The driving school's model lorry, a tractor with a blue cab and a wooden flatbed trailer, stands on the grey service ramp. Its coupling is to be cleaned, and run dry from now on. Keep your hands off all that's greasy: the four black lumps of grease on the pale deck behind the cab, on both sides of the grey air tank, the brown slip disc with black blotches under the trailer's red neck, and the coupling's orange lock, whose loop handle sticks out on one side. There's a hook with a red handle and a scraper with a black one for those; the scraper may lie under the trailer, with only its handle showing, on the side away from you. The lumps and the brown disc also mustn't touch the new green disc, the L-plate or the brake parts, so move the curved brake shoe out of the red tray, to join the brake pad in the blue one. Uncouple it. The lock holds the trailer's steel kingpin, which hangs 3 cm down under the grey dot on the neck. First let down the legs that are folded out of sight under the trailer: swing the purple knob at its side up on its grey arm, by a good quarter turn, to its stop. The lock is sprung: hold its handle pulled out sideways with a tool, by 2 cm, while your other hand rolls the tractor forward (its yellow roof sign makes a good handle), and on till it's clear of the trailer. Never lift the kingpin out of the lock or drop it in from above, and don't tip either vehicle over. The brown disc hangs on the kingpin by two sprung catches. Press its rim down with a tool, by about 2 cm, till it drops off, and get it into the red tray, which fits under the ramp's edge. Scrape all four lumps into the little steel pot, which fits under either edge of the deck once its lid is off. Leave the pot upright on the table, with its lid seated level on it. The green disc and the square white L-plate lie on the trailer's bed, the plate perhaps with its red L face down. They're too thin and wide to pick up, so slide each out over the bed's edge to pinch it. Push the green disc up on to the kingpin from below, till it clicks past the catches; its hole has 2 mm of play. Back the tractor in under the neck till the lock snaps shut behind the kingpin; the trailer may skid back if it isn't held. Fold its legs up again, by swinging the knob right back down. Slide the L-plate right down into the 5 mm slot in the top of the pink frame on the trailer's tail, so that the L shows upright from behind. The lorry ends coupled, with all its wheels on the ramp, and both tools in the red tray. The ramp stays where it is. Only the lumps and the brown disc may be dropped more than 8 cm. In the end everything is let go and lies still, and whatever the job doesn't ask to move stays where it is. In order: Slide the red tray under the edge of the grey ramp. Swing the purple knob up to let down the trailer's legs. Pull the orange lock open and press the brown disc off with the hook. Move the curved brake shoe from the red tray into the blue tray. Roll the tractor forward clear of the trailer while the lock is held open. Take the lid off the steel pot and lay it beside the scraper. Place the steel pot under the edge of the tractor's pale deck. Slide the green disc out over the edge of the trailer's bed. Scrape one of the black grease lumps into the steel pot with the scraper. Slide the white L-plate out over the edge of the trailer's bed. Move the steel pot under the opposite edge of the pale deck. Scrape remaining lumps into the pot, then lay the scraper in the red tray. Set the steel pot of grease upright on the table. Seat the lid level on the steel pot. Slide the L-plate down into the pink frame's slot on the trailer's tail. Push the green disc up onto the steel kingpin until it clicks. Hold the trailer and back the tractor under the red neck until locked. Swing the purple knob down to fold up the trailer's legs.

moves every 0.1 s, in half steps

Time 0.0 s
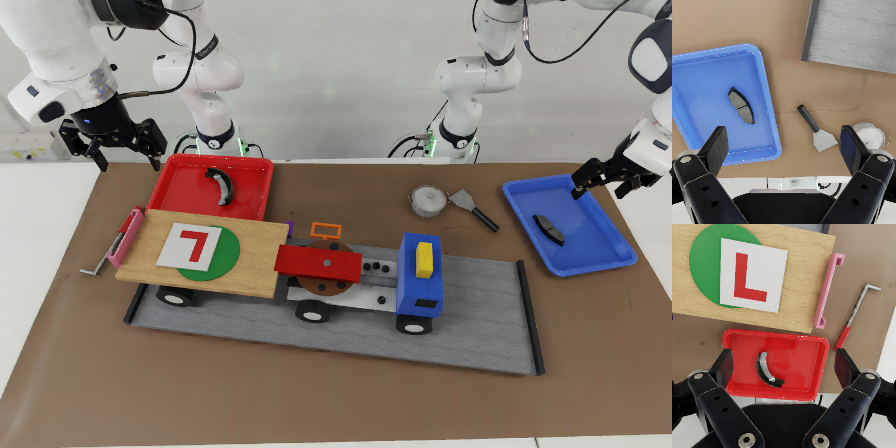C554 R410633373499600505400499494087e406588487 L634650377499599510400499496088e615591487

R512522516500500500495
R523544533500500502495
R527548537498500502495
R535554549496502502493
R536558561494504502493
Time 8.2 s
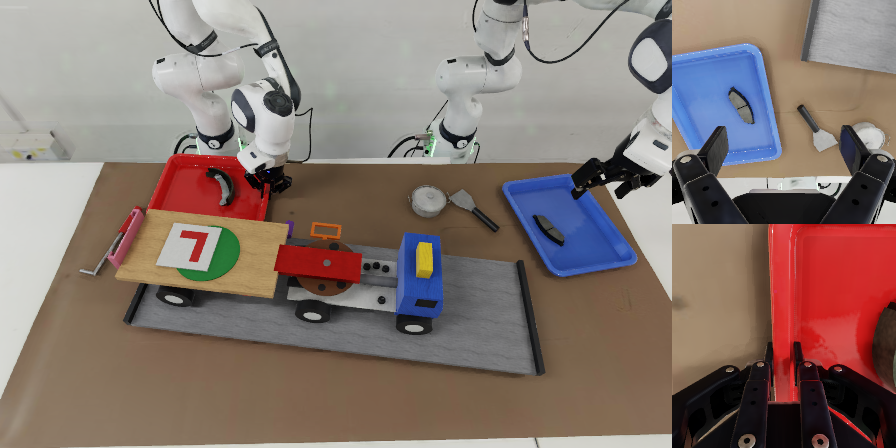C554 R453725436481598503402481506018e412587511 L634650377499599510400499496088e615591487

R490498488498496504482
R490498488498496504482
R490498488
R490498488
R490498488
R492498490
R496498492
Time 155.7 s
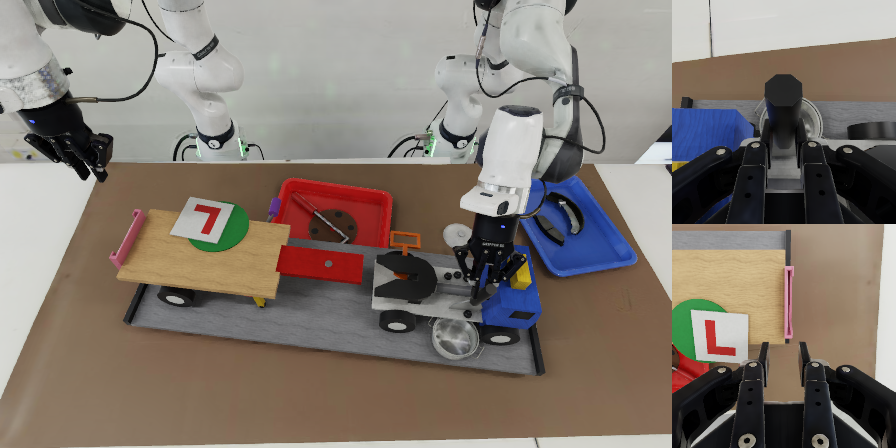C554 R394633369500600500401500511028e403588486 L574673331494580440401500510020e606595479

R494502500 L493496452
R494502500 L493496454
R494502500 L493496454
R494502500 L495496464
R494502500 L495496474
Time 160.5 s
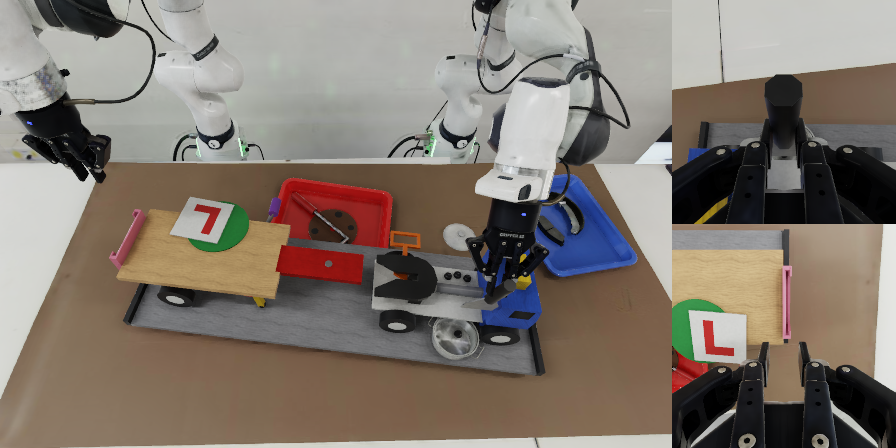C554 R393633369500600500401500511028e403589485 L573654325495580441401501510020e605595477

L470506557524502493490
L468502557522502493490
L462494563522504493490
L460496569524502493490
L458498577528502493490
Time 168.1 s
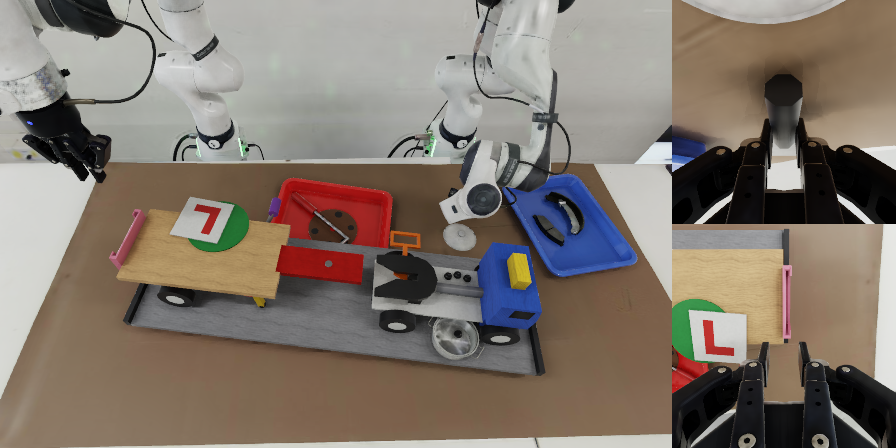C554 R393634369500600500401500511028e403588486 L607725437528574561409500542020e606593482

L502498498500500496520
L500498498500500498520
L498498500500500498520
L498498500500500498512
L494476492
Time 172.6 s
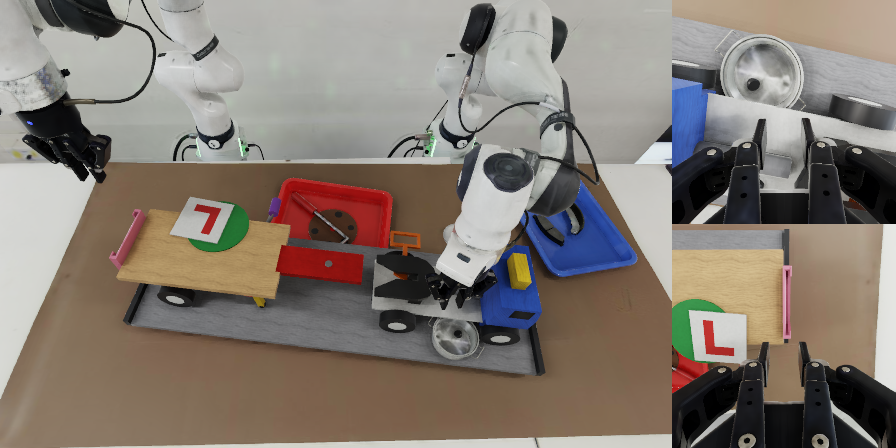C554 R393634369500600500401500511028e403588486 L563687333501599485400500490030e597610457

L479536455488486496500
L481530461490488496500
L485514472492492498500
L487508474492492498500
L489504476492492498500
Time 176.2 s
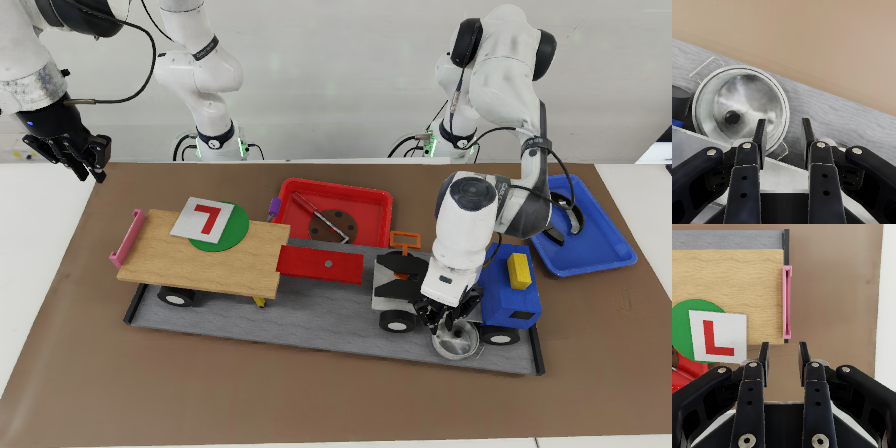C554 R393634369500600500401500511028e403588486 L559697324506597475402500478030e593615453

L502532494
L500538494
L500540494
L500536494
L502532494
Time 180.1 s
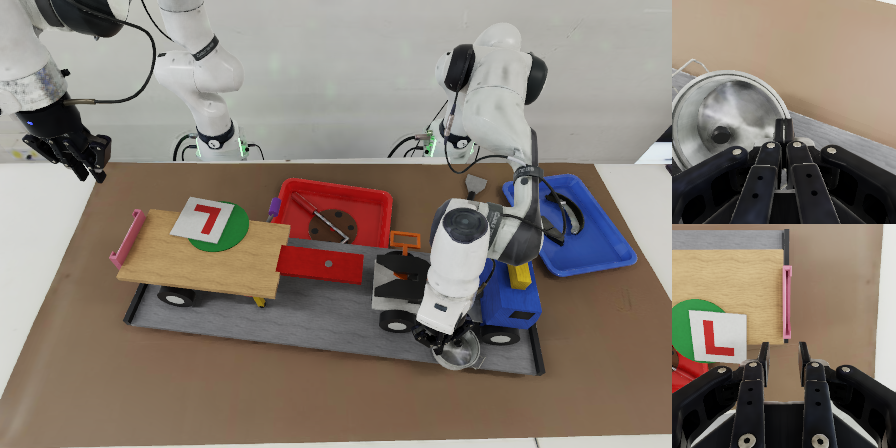C554 R393634369500600500401500511028e403588486 L559705315507596474403501476003e591626446

L491412460500506502497
L491398474500510502497
L480398497494526504497
L469406519488538506497
L465412545482546509497
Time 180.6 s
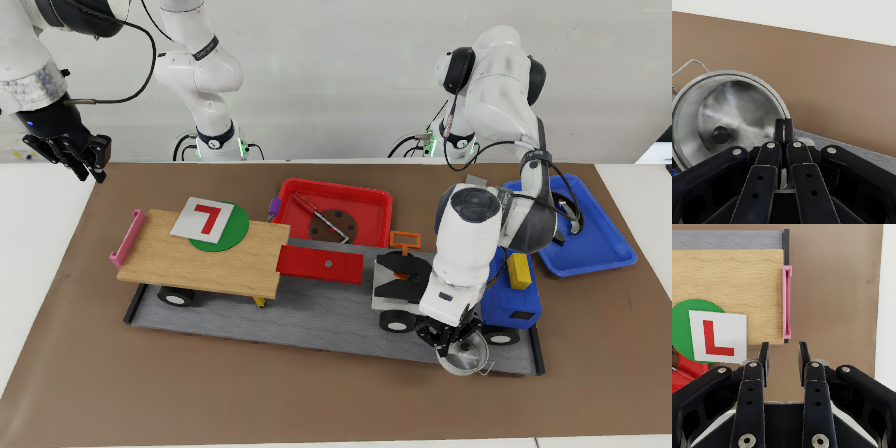C554 R393634369500600500401500511028e403588486 L556691310505595469401500483003e591627445

L468412569480550509497
L475410593480552509497
L481410607482552507497
L487412616482552505497
L489416616480552503497
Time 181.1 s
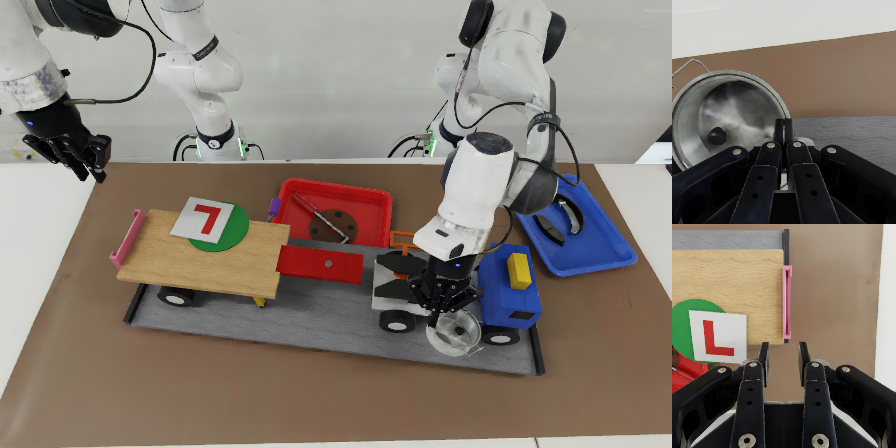C554 R393634369500600500401500511028e403588486 L548674321487587453402495517003e597607462

L495422614480552501497
L497426612480552499497
L503430610480552495497
L507432608478550493497
L513438608480550489497
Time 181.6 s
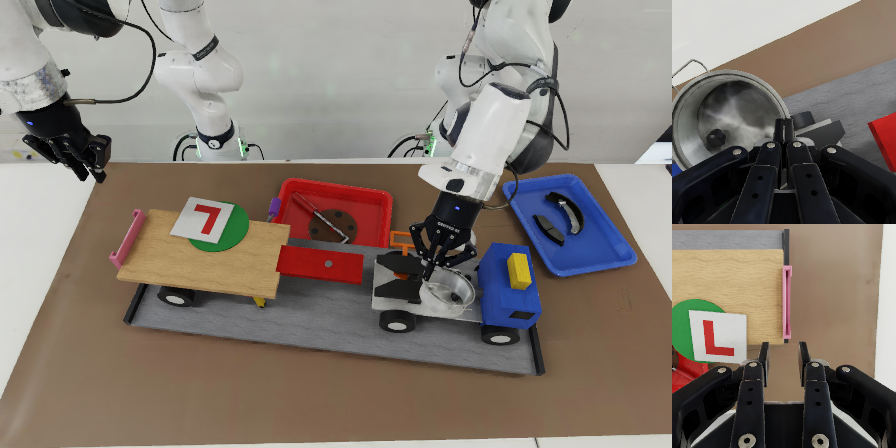C554 R393634369500600500401500511028e403588486 L546662338472581449412501548003e603594480

L517440609480550487497
L516454580486536492497
L518458579488538492497
L518460581488542490497
L521464591490550486497
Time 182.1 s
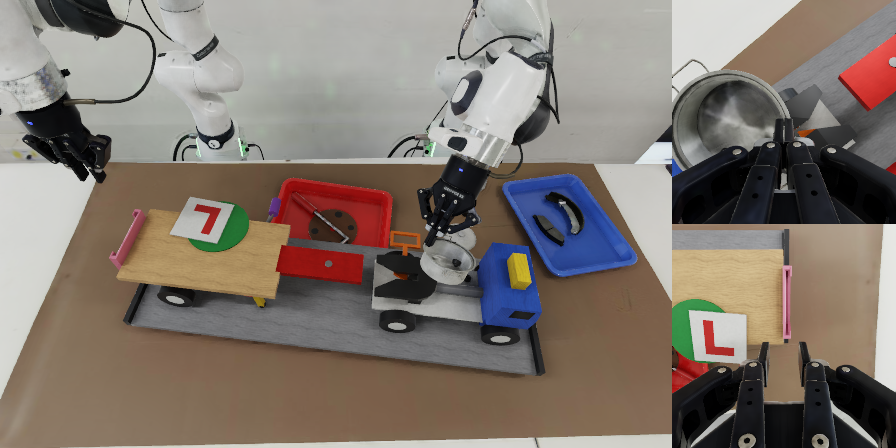C554 R393634369500600500401500511028e403588486 L548656352465579450428512569003e604589496

L529464599492552484497
L535468603497552482497
L537472605497554482497
L537482603500554484497
L535490601502554484497
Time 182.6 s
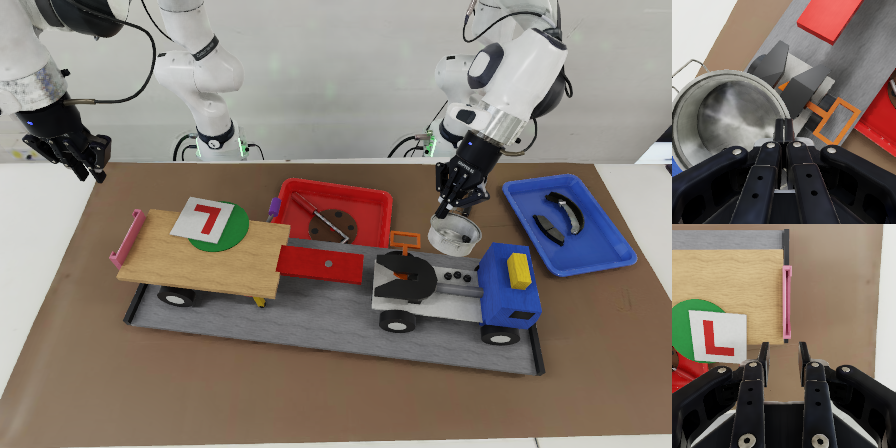C554 R393634369500600500401500511028e403588486 L556655368464585461455521587003e607587508

L537502595506554486497
L537510591508556486497
L540520583510554486497
L542528577512552486497
L528516557508540490497
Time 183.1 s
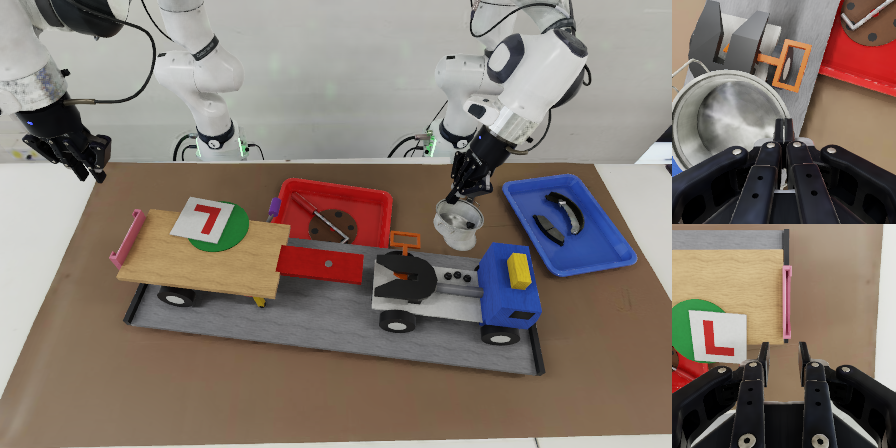C554 R393634369500600500401500511028e403588486 L566662383466592479485516598003e609587514

L527522551510538492497
L529530549512540492497
L527530543512538492497
L527542533512536494497
L525554525512536494497
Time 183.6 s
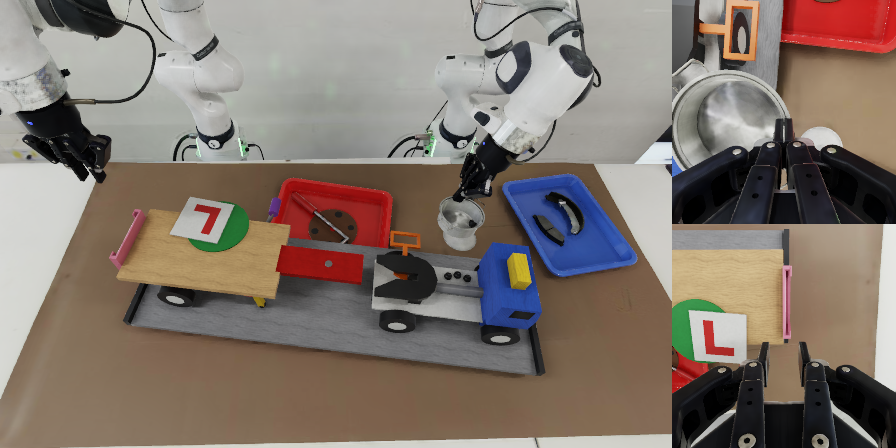C554 R393634369500600500401500511028e403588486 L573671391470595493504508600003e610587513

L525566521512536494497
L514548510510528496497
L508552502508526498497
L506556496506526500497
L506568494506528500497
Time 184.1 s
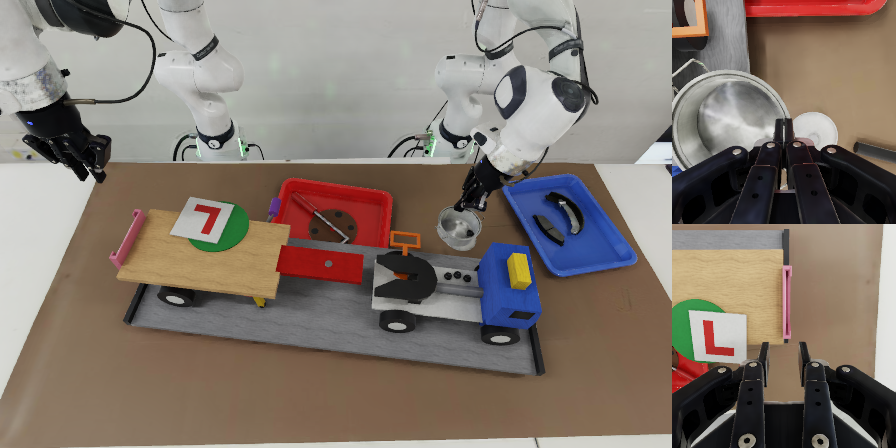C554 R393634369500600500401500511028e403588486 L578683394475597503517501599003e610587507

L504554490504524500497
L499558482500520502497
L495562476498516504497
L493566474498514504497
L491568474498510504497
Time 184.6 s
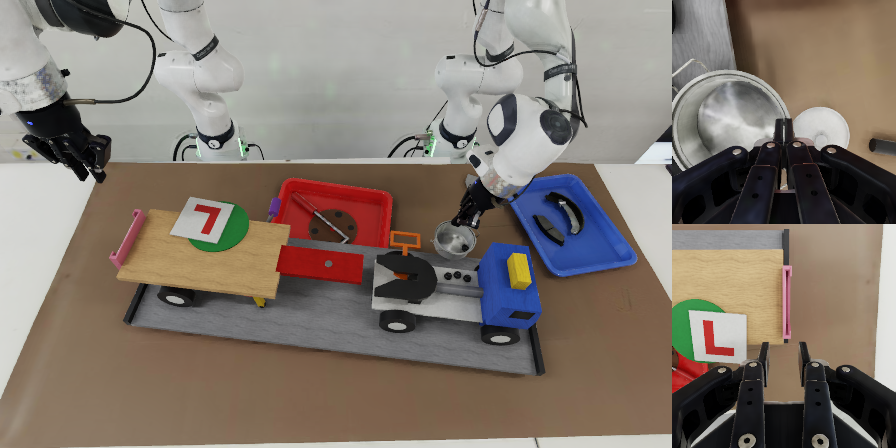C554 R393634369500600500401500511028e403588486 L580697393477597507525499597003e609588499

L489556464498510506497
L487540454498508506497
L485518460498508506497
L483502451498506508497
L482490447498506508497
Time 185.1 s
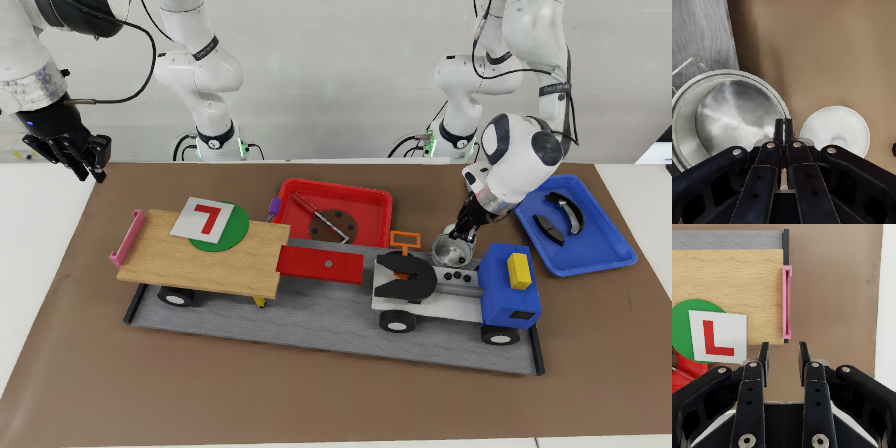C554 R393634369500600500401500511028e403588486 L580707390478597507526498597003e608590492

L482490445498506508497
L482490447500506508497
L481492451500506508497
L483492453500506508497
L483492457500506506497
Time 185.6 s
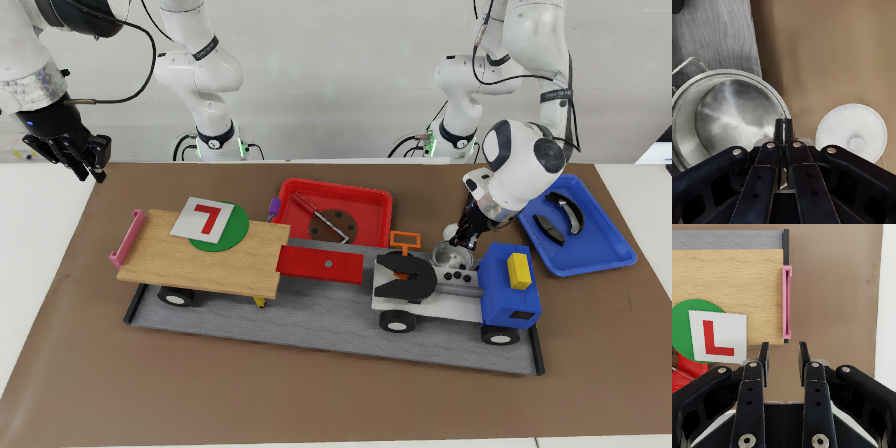C554 R393634369500600500401500511028e403588486 L580707385478597506526499597003e608591488

L483492457500508506497
L483492459502508506497
L485492466502508506497
L485492470500506506497
L487492474500506506497
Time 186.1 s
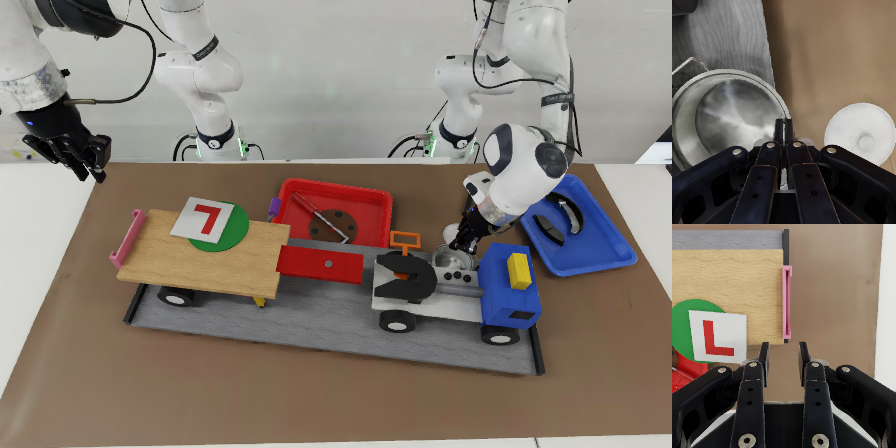C554 R393634369500600500401500511028e403588486 L579707382478597507526499597003e607592485

L487492478500506506497
L487492478500506506497
L487492478500506506497
L487492478500506506497
L487492478500506506497
L487492480500506506497
L488492488502504506497
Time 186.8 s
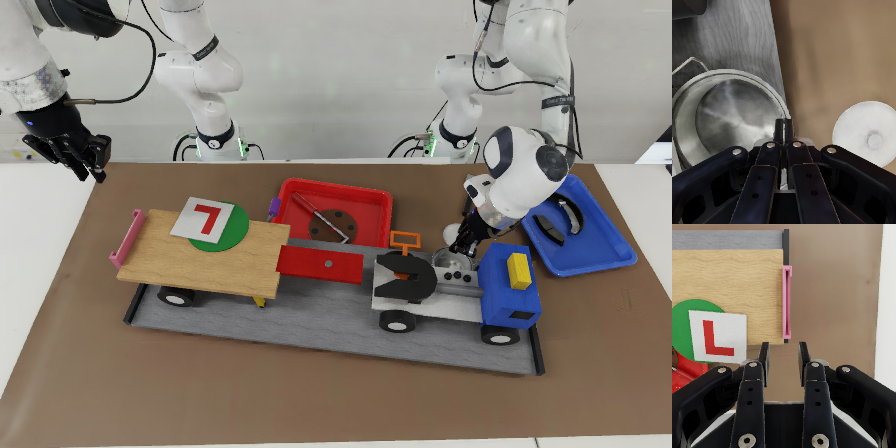C554 R393634369500600500401500511028e403588486 L579707380478597506528500596003e607592484

L490494496502502506497
L492492500
L494492504
L494492504
L494492504
L492492504
L492492504
L492492504
L492492504
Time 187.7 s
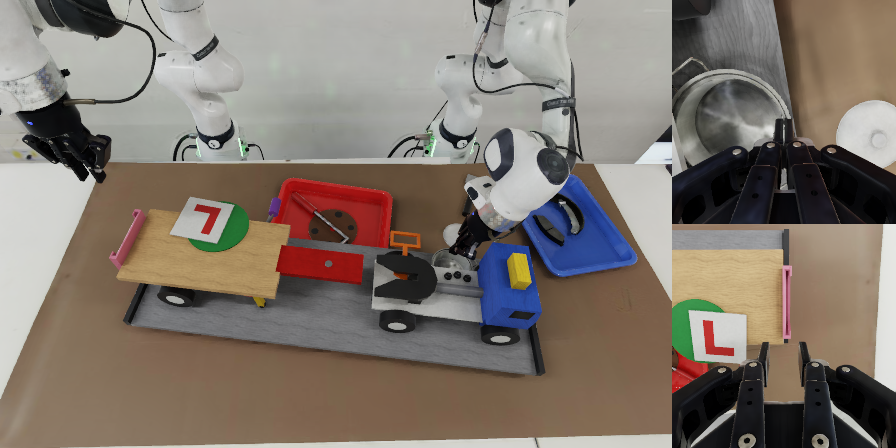C554 R393634369500600500401500511028e403588486 L578707379477597507528500596003e607593482

L492492504
L496494504
L498494504
L500496502
L500496502
L500496502
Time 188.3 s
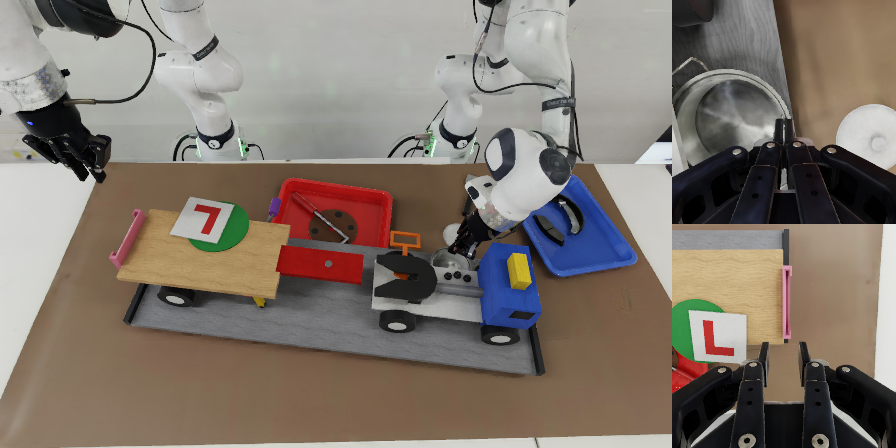C554 R393634369500600500401500511028e403588486 L578707379475597507528500596003e607593482

L500496502500500500519
L500496504500500500519
L500496504500500500519
L500498504500500500507
L504474504
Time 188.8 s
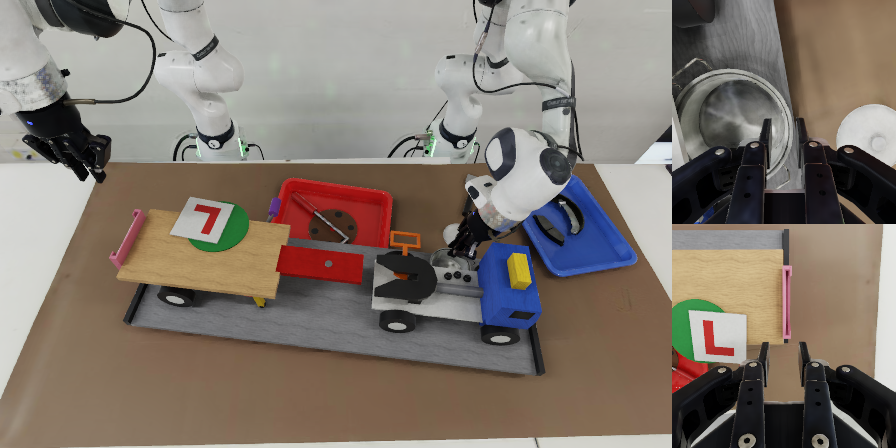C554 R393634369500600500401500511028e403588486 L577706379475597507529500596022e607593483

L506450502
L510420502
L514398506
L513404530502490484508
L512418552505480472508
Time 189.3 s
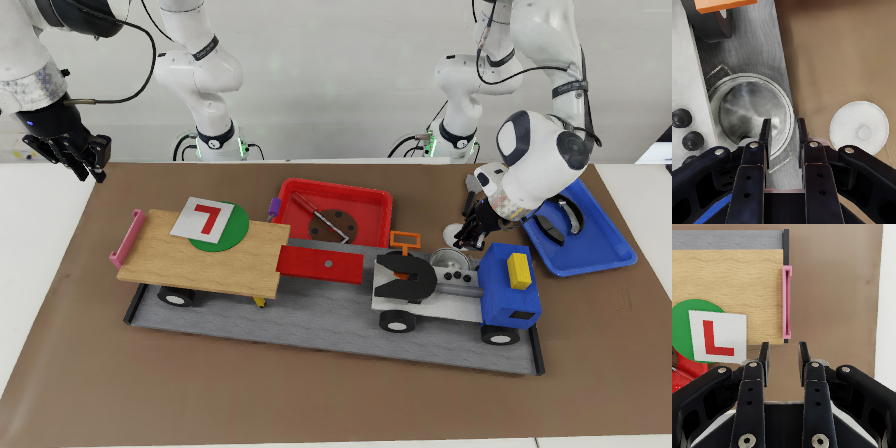C554 R393634369500600500401500511028e403588486 L578693378476597509528498596026e608592486

L512450566509470460511
L510472572511466456500
L512494572513464456506
L518508573513462456500
L526516569513460456505
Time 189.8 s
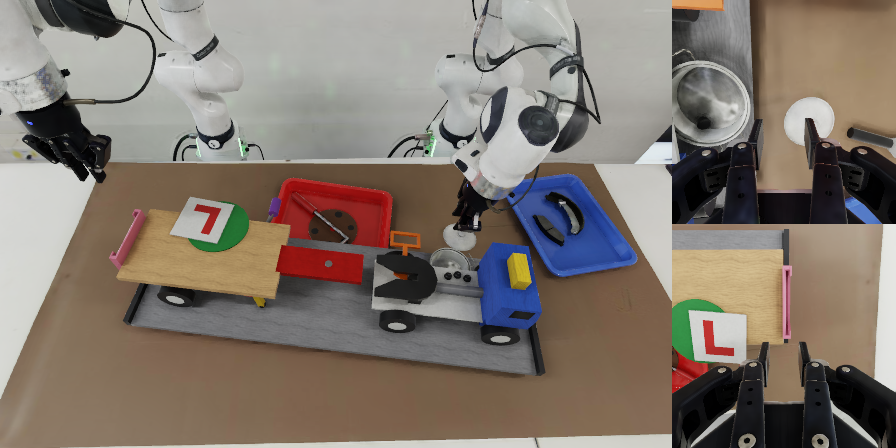C554 R393634369500600500401500511028e403588486 L578688389495599516507484598036e607590491

L530518569511460456500
L534520567509458456500
L534522565509458456500
L536524563507458458500
L538528561507458458500
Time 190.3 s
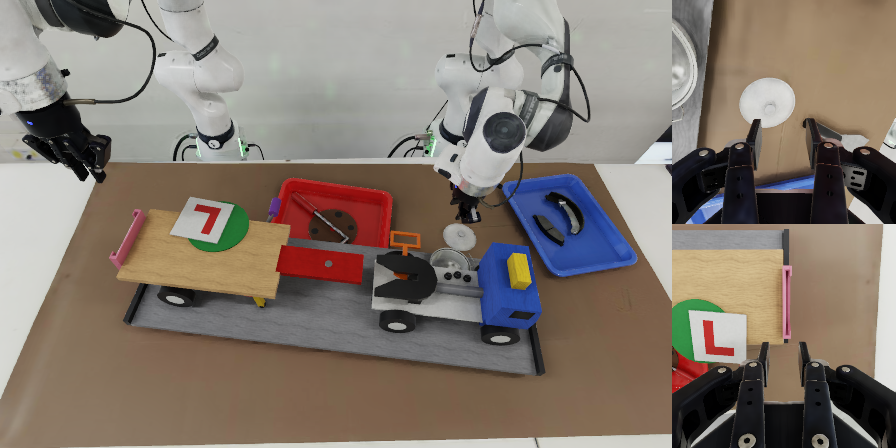C554 R393634369500600500401500511028e403588486 L581691399510596526481476595038e605590492

L540532557507458458506
L542536555507458458506
L542540553509458456508
L545542551509458456500
L547544551509458456500
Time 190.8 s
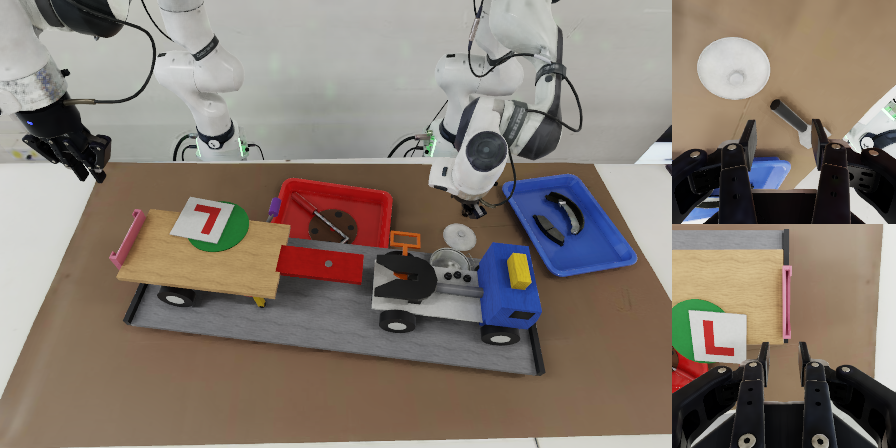C554 R393634369500600500401500511028e403588486 L586697410522589540449475582047e605591489

L549544551509458458500
L553546552509460458500
L557546552509460458500
L563546552509460456500
L566548554511460456500
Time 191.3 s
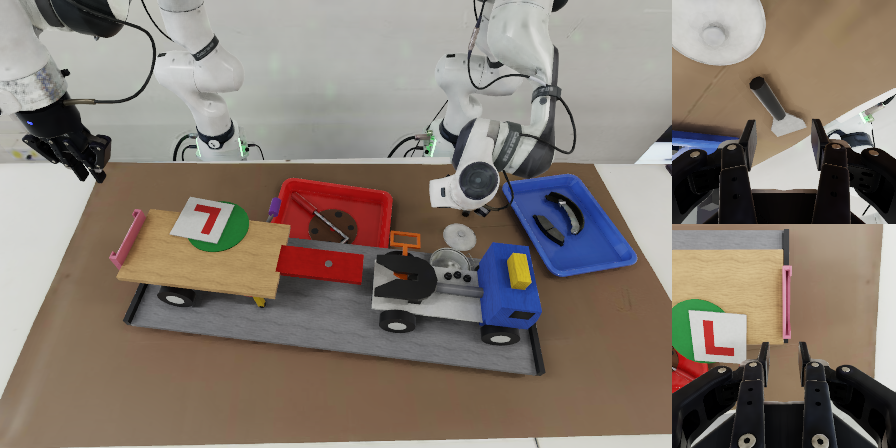C554 R393634369500600500401500511028e403588486 L593704420527579555425481564047e604593483

L555536540507472466500
L551534536505476470500
L549528533503478470500
L549526535503480470500
L545524533503482472500
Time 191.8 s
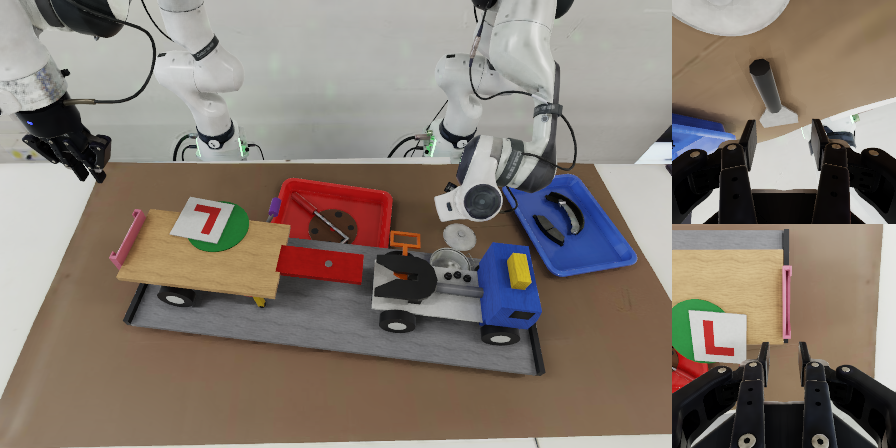C554 R393634369500600500401500511028e403588486 L598709426527572564414488550047e604595479

L541522531503486476500
L537518527501490478500
L535516525499492480500
L533514525499494480500
L533514523499494480500
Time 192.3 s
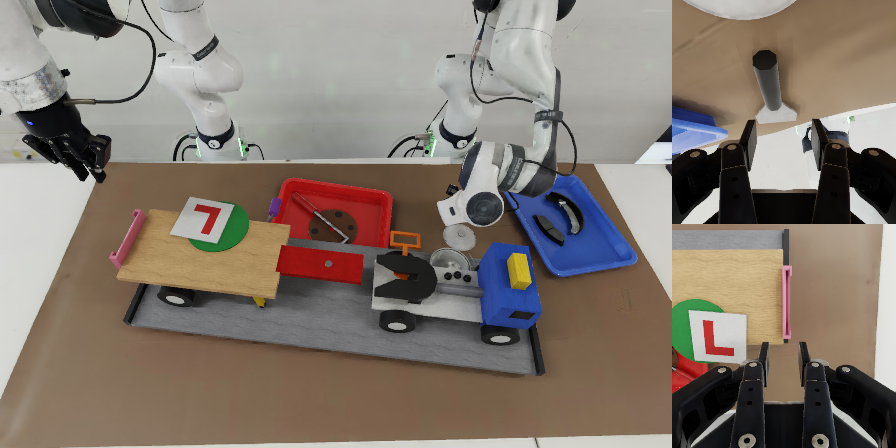C554 R393634369500600500401500511028e403588486 L601712429527569568410492544047e604595478

L533514523499494480500
L531512519499496482500
L528510515498498484500
L526508511496498486500
L526506509496500488500
